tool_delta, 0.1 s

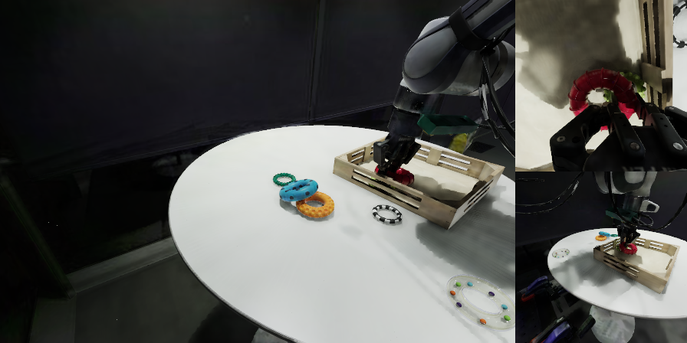R 323 331 558, -16 99 -3, -92 -16 -35, 30. Camera 365, -2 49 87, 100 4 0

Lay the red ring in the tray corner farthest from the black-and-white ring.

R500500497500500500470
